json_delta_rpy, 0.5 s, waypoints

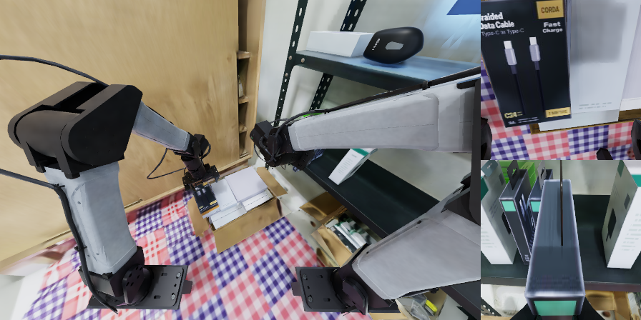R 345 -224 549, 54 -76 -37, -82 -57 -2, 14. L 334 164 350, 3 -10 -99, 45 -89 10, 98. Camera -6 0 863, 69 1 -72, 1 -100 0

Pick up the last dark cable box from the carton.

{"right": {"position": {"x": -1.4, "y": -18.8, "z": -0.7}, "rotation": {"roll": -3.6, "pitch": -1.8, "yaw": -3.4}, "grip": 0.00}, "left": {"position": {"x": -4.5, "y": 20.0, "z": -17.2}, "rotation": {"roll": 5.2, "pitch": 1.9, "yaw": 4.0}}}
